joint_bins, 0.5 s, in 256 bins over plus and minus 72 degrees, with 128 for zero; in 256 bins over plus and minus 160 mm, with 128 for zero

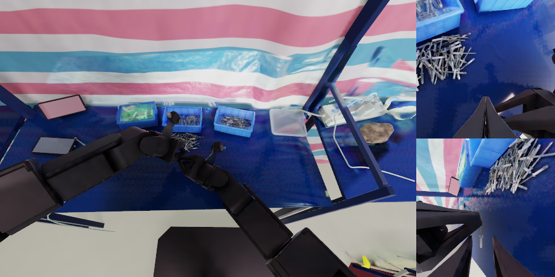R joints 0 1 37 -82 -73 -9 20, 448 114 69, 53 76 -37, -6 -41 -91, 25. L joints 25 -39 -60 95 66 8 -45, 478 115 81, 21 -53 -82, -51 -78 37, 0. Torso joints 20. Base. Camera 216 24 623, 50 1 -87, 1 -100 -1

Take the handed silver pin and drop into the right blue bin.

128 128 128 129 128 128 128 65 128 129 128 128 128 128 128 0 128 128 128 128
